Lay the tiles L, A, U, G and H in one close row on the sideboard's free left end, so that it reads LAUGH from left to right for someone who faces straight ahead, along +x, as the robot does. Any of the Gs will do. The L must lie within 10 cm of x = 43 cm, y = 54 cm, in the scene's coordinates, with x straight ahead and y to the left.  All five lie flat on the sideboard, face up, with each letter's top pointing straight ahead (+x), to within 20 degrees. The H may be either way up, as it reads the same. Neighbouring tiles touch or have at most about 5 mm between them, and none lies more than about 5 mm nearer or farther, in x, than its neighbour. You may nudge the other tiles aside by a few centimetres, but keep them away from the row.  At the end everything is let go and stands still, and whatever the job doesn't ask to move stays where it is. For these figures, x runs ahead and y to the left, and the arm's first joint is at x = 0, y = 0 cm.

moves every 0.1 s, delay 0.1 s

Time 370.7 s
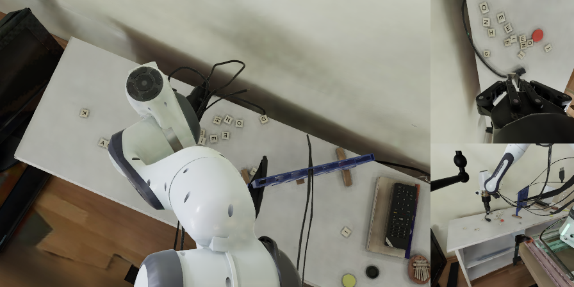C582 R457802307499600501461500408017e496662226

R407498487499504499490
R411500491499504499490
R413502496499504499490
R430515496499504500490
R446529496499503500490
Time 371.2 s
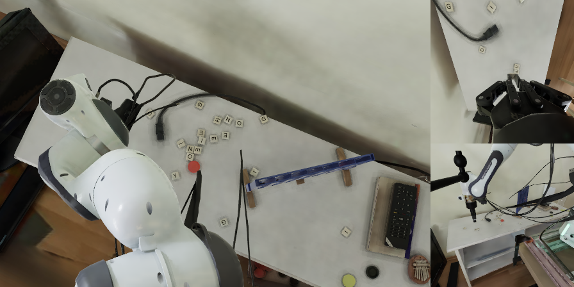C582 R424801300500600500459500409017e480662226

R476538497499503500490
R497541499
R508534504
R510527507
R506519508502501501490
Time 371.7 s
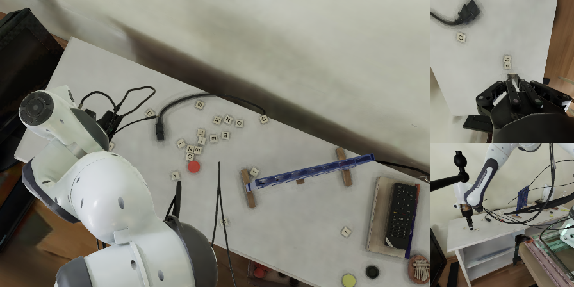C582 R417811295502600498458498409017e472669228

R503514508
R500511508
R500510508
R499509508
R499508508
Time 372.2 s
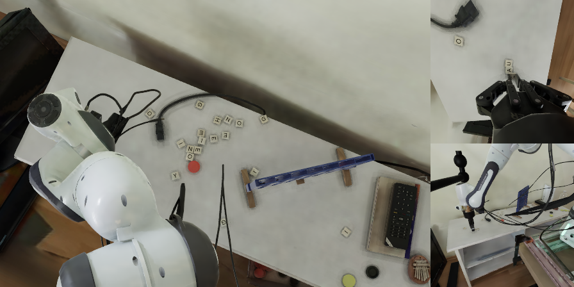C582 R418814295502600497457498410017e473670229

R499507508
R499507509
R499507509
R498507508
R498506507
R498505505
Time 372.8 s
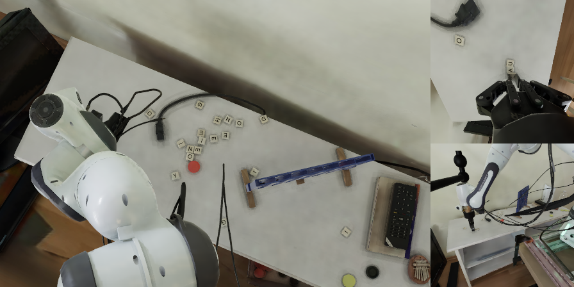C582 R419815296501600499457499410017e473671229

R498503503
R499502502
hold
hold
hold
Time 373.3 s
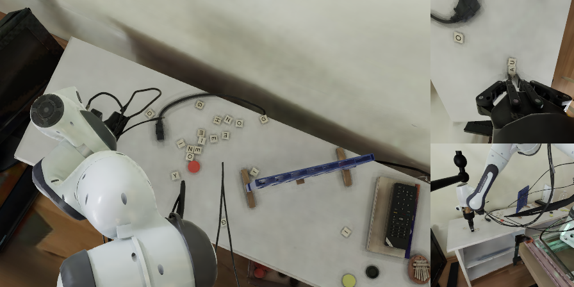C582 R418816297501600499457500410017e472673229

R501497500
R501497499
R501498499
R501498499
R501498499
R501498499
R501498499
R501498499
R501498499
R501498499
R501498498
R501498498
R501499498500500500521
R501499498500500500521
R501499497500500500521
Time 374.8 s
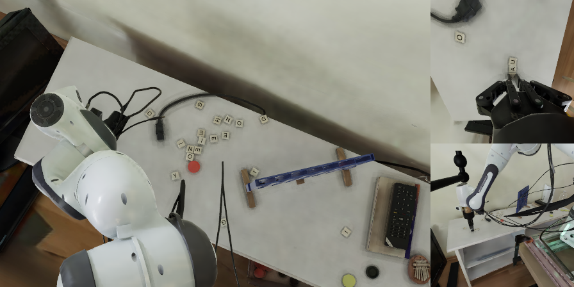C582 R418816298501600500457500410021e472673229

R501500498500500500513
hold
hold
hold
hold
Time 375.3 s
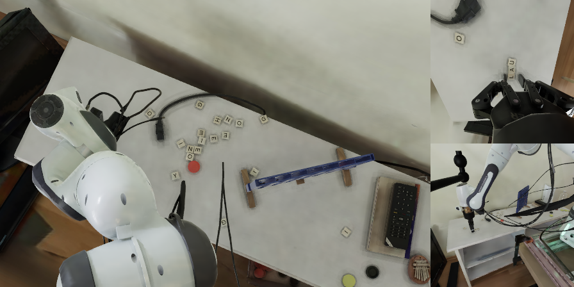C582 R418816297501600500457500410039e472672229

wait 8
R500493500
R500486500
R505471495500504500500
R510457489499507500500
R527456471499520501500
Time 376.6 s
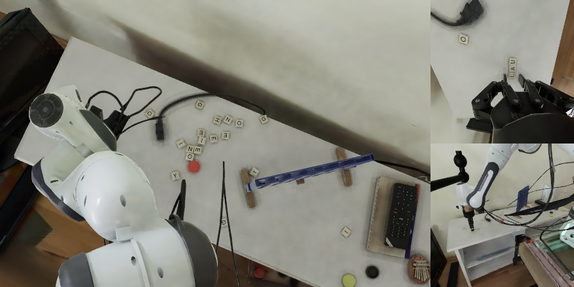C582 R419812298501600501456501410039e473669228

R543459454498532501500
R556472440498545501500
R564483433498554500500
R565489431499559500500
R562491432499561500500
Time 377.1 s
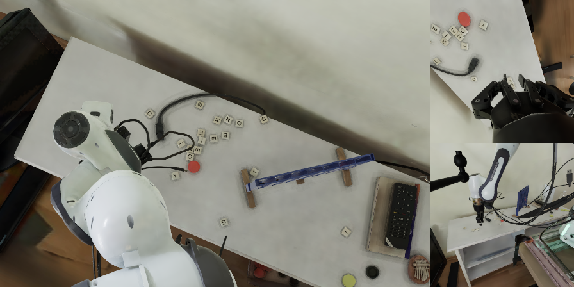C582 R436803284500600500420500440039e479651221

R560490434499561500500
R557489437500561500500
R558489443500561500500
R560490447500561499500
R563491454500561499500
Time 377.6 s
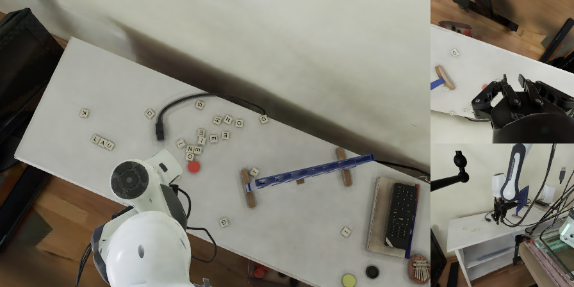C582 R462803261500600499401500514039e482639212

R566492460500561499500
R569494468500560500500
R573495473500559500500
R569504479501548500500
R563513484501537500500
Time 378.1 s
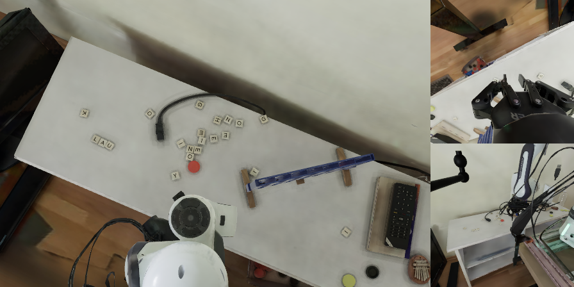C582 R490802246500600499440501580039e489635208

R541523491500523501500
R522531497500514501500
R506533503499508501500
R496532507499504501500
R494526511
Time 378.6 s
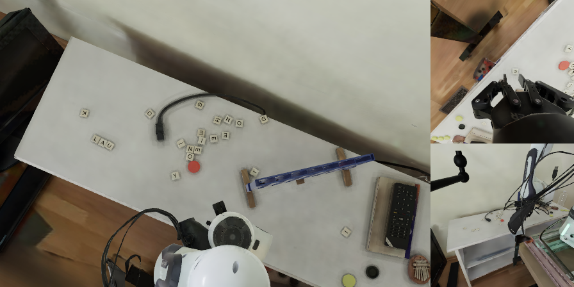C582 R506807240501600500462500593039e499638210

R494521512
R495516512
R495512512
R495510511
R495509511
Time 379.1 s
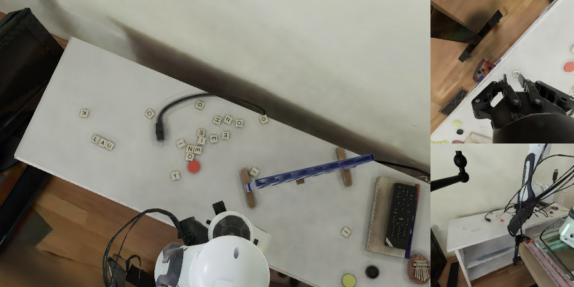C582 R505811240501600500463501593039e499642213

R494509510
R494509510
R495508508
R497507505
R499504502
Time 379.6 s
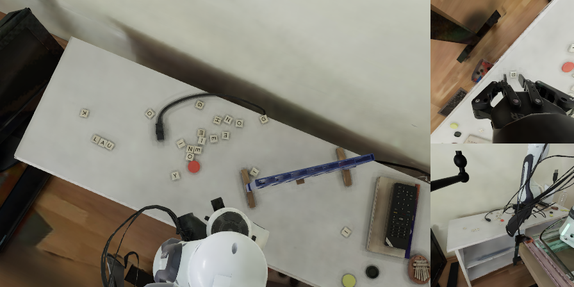C582 R504812242500600500464500593039e499643214

hold
hold
R500498498
R500497498
R500497498
R500497499
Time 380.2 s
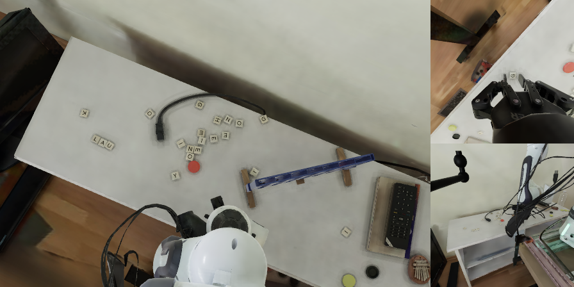C582 R504814243500600500464500593039e499645215

R500497499
R500497500
R501497500
R501497500
R500497500
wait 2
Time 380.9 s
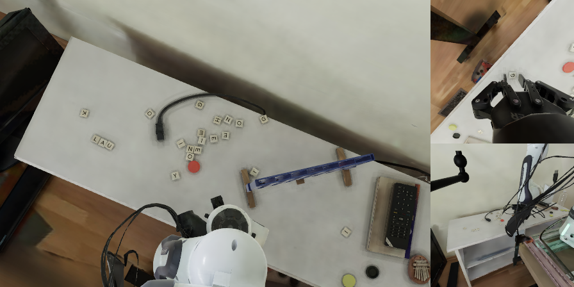C582 R504813243500600500464500593039e499644215

R500500498
R500500498
R500500498
hold
hold
hold
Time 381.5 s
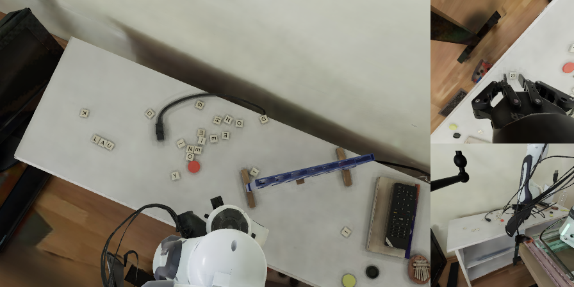C582 R504813243500600499464501593039e499644215

hold
R499502500501501500500
R497505500501502500500
R497507501
R496509502
R497510502
R497511502
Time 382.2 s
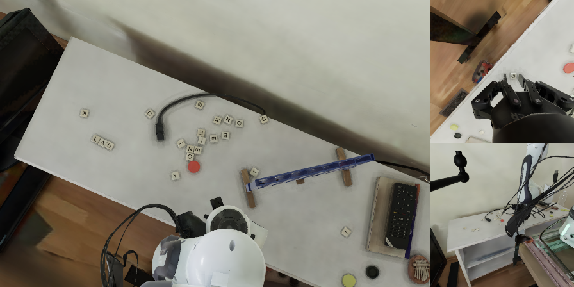C582 R504813242500600499464501593039e499644215

R498512502
R498512503
R498511504
R498510505
R498510506
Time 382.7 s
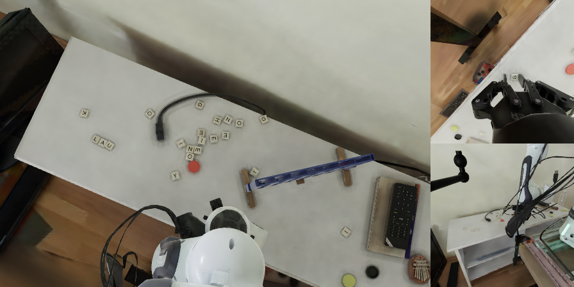C582 R503814241500600498464502593039e499645216

R498509506
R499509505
R499507504
R500505503
R500502502
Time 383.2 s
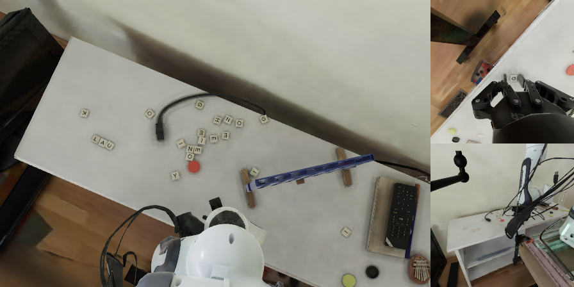C582 R503816242500600500464500593039e499647217

hold
R500498500
R500498500
R500498499
R500498499
R500498499
R500498499
R500498499
R500498499
R500498499
R500498499
R500498499
R500498499
R500498499
R500498499
R500498499
hold
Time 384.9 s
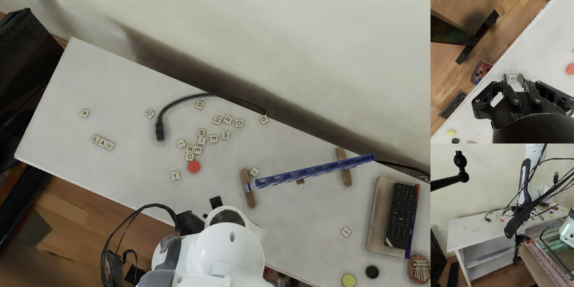C582 R503816243500600500466500594039e499648218

hold
R500500499499500500462
R500500499499500500462
R500501499499500500465
R500501499499500500474
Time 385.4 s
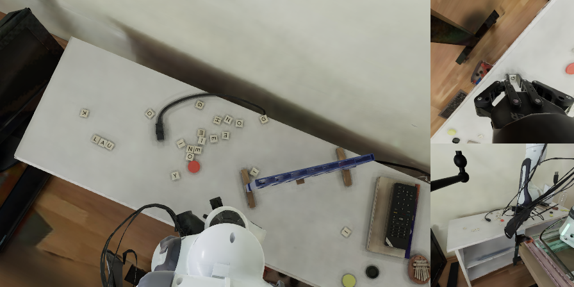C582 R503816243500600500466500594022e499647217

R500501499499500500483
R500500499499500500483
R500500500499500500483
hold
hold
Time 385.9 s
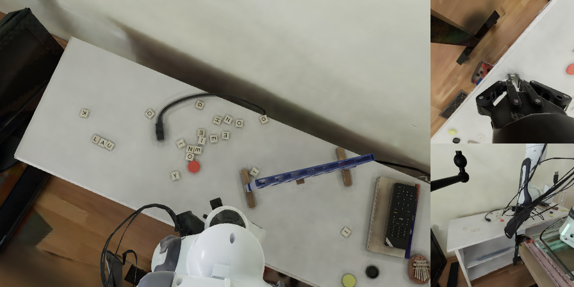C582 R503816243500600500466500594017e499647217

hold
hold
hold
hold
hold
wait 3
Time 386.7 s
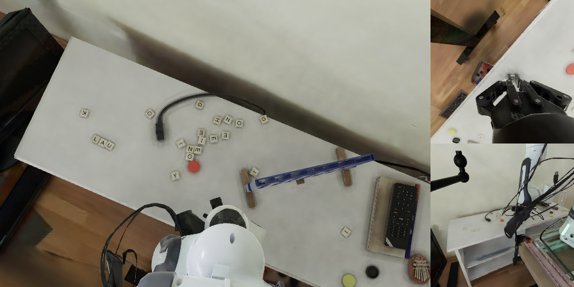C582 R503816243500600499466500594017e499646217

R500493499
R500486499
R492469502
R484455502
R458454508
R435458512
R424472515501487500490
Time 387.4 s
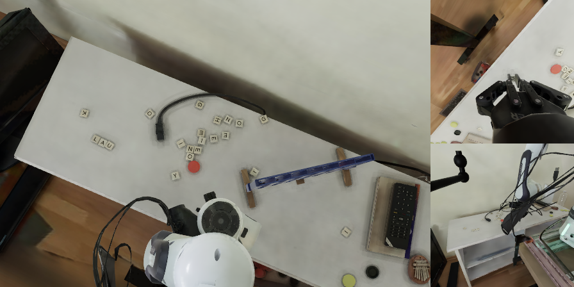C582 R497806247500600499465501594017e494639212

R423485516500473500490
R439495516500459500490
R455500520500448499490
R468503526500441499490
R473505530500438500490
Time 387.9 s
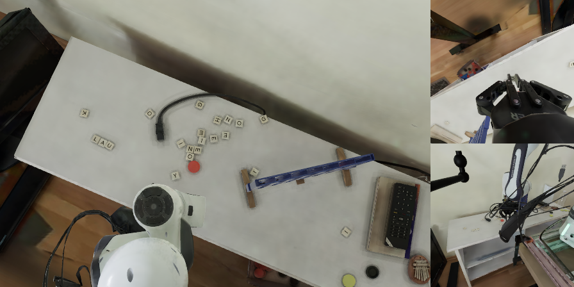C582 R469800253500600500429500570017e479634207

R474507535500436500490
R471509537500436501490
R471511539500436501490
R472512541499436501490
R472514542499435501490
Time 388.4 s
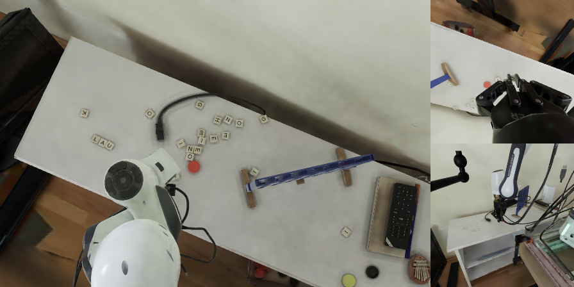C582 R458798265502600500400502497017e479637209

R471515543499435502490
R469519543499435503490
R466523543499436503490
R462531542499449503490
R458539540499461503490
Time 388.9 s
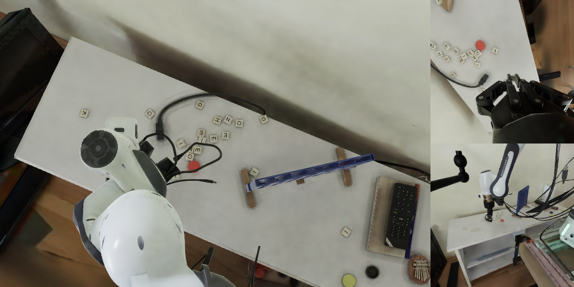C582 R448799279503600500434502425017e482644216

R461541532499476503490
R466542525499486503490
R473537518500493503490
R478531513500495502490
R484524510500496502490
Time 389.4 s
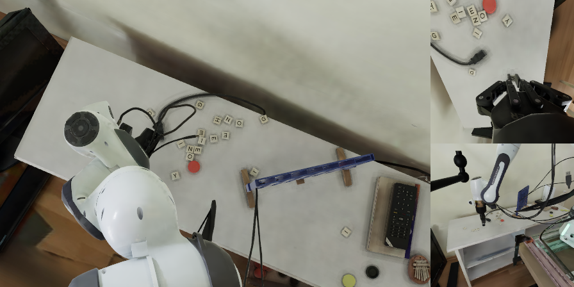C582 R438809288502600499454500411017e479657224

R488520508500497502490
R491517507500498502490
R492515505
R493513503
R493512502500497502490
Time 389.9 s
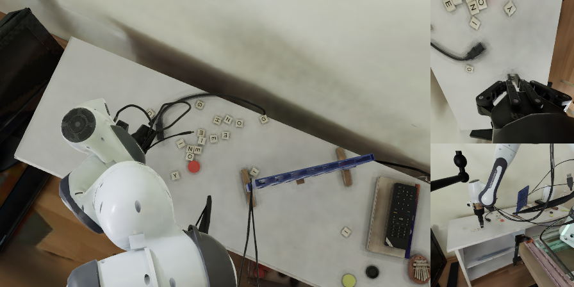C582 R435812290501600499455500411017e478661226

R494511501500497502490
R494510501
R494510500
R494509500
R495507501
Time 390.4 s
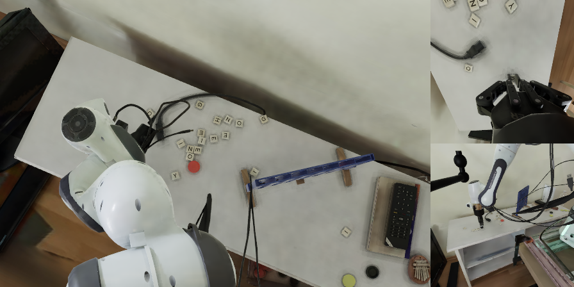C582 R435814290501600499456500410017e478662227

R496504502
R497501502
R498499502
hold
hold
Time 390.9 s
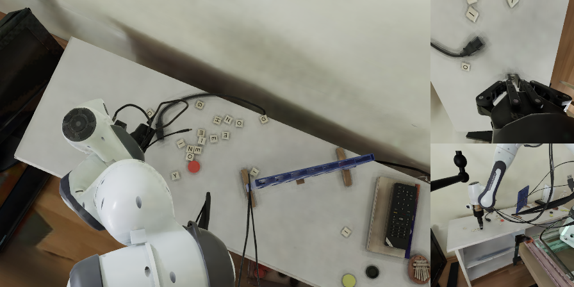C582 R433816290500600499457499410017e478664227

hold
R501499499
R502499498
R502499498
R502499498
R502499498
R502499498
R501499498
R501499498
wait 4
R500498500500500499521
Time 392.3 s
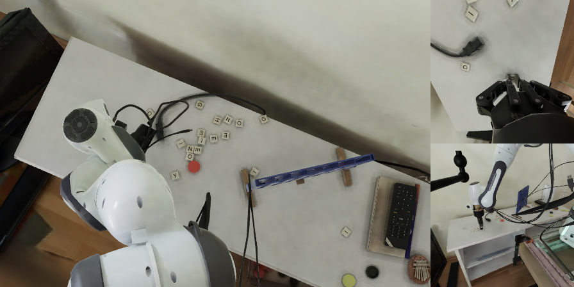C582 R433816290500600499457499410017e478664227

R500498500500500499521
R500498500500501499521
R500499499500501499513
hold
hold
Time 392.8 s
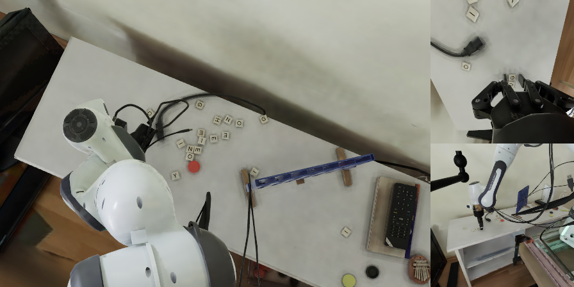C582 R433815290500600500457499410038e478664227

hold
hold
hold
hold
R502500501
R503500501
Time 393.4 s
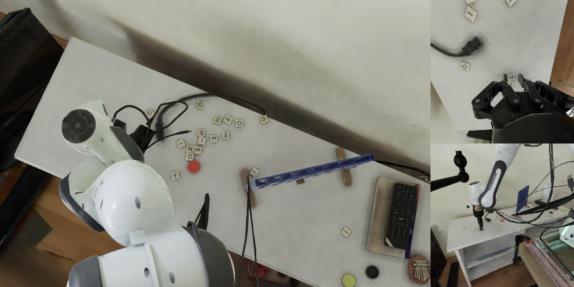C582 R433815290500600499457499410038e478664227

R502500501
hold
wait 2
R500493500
R501486500
R508470502499504500500
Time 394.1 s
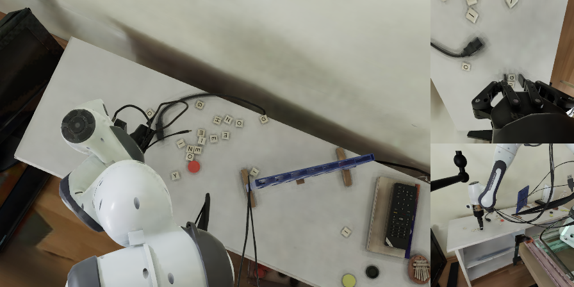C582 R433815290501600500457500410038e478663227

R515456503499509501500
R538457507497526502500
R560462510495540503500
R577477513493551503500
R585489516492557502500
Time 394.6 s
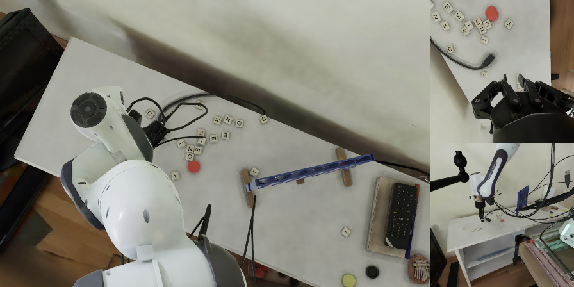C582 R446802295501600498434500425038e482655223

R585498517492560501500
R581502520492561500500
R575506523493559500500
R570509525493557499500
R557518523494546500500
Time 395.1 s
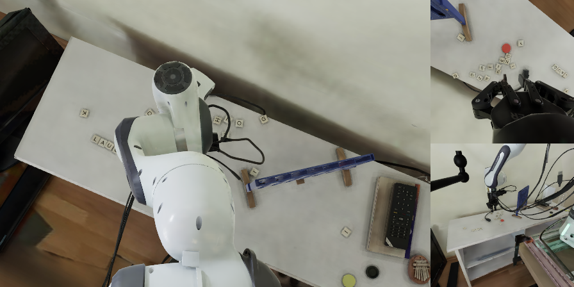C582 R481798301499599489400499493038e493653222

R545527521495535500500
R528535516496523501500
R517538512497515502500
R507537509498508503500
R502533507499505503500
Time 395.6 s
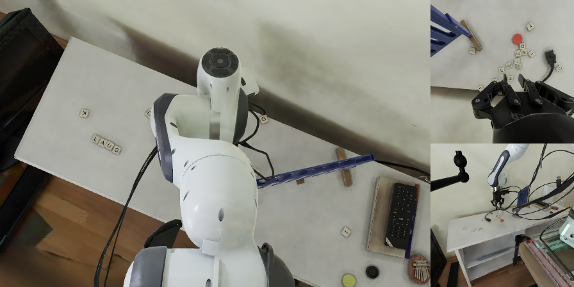C582 R498803305498599485405503530038e497660225

R500527507500503504500
R499523507500502504500
R500519507501502503500
R500518506501502503500
R499516506501501503500
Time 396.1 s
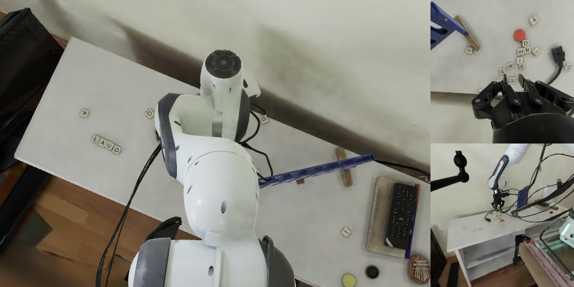C582 R499809306498599484405503532038e497665227

R499514506501501503500
R498513506501501503500
R498513506501501503500
R498512505501501503500
R498513505501501503500
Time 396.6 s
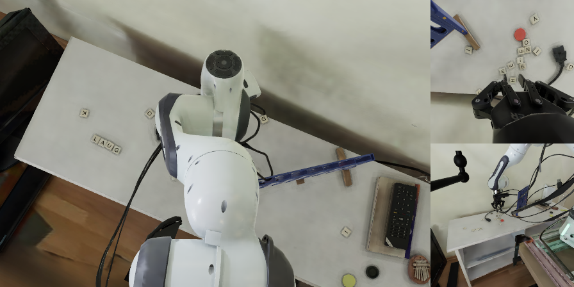C582 R499810306498599484406503533038e497666228

R499511505501501503500
R499509504
R499505504
R498501503
R498498502
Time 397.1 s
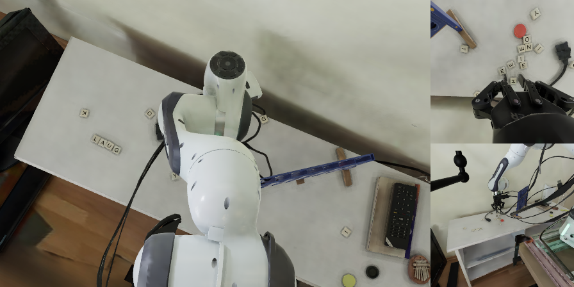C582 R499813307496599484406501534038e498669229

R498497500
R499498499
R500498498
R500498498
R500498498
R500498498
R500498498
R500498498
R500498498
R500498498
R500498498
R500498498
R500499497
R500499498
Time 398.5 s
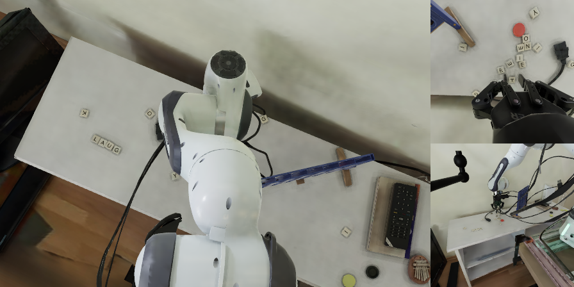C582 R498813308495599485406500534038e498669229

hold
hold
hold
hold
hold
R500503501500501500490
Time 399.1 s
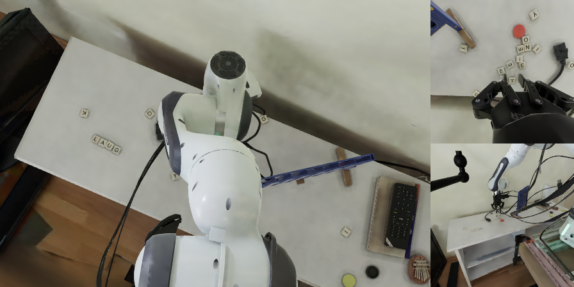C582 R498813307495599485406500534038e498669228

R499506501500503500490
R499508501500503500493
R499510501
R500510502
R500511503
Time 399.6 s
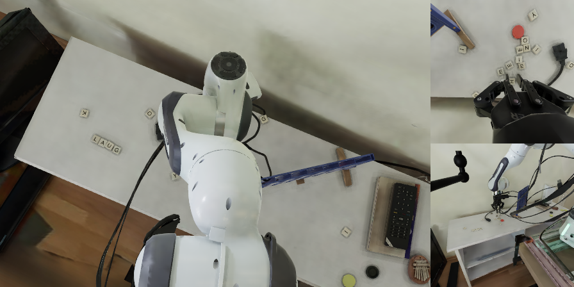C582 R498813307494599485406500535028e498669228

R500511503
R500511503
R501510504
R501509504
R501508504
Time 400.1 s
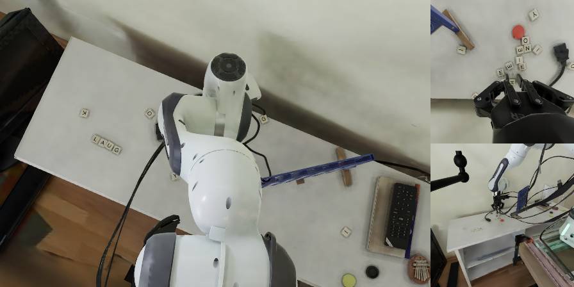C582 R498814306494599485406499535028e498669229

R501508504
R501508504
R501506505
R501504505
R501501504
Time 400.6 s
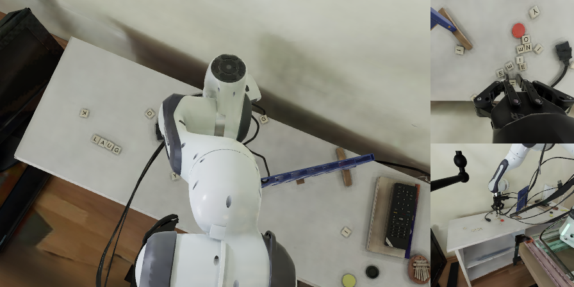C582 R498816306494599485407500536028e498671229

R501500502
hold
hold
R500499498
R499499498
